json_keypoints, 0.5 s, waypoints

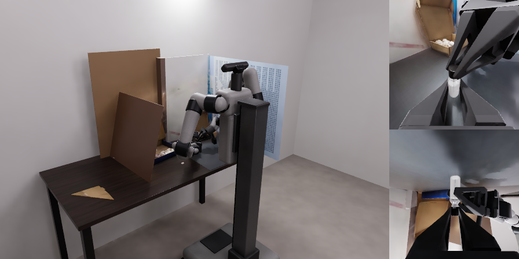R 370 -68 76, 26 79 -56, -95 31 0, 15. L 371 -61 36, 54 -80 -26, -83 -56 1, 21. Camera -1056 1175 845, 72 -61 -34, -65 -76 0
{"right": {"points": [339.4, -162.4, 142.4, 387.1, -73.1, 75.7, 353.9, -62.2, 75.8]}, "left": {"points": [305.6, 34.3, 67.1, 353.9, -73.0, 36.0, 387.8, -49.8, 35.7]}}

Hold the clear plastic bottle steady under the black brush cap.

{"right": {"points": [338.8, -161.8, 140.9, 396.3, -76.7, 72.9, 343.3, -58.9, 73.4]}, "left": {"points": [306.0, 35.9, 66.4, 357.4, -69.9, 36.6, 386.7, -49.7, 36.7]}}
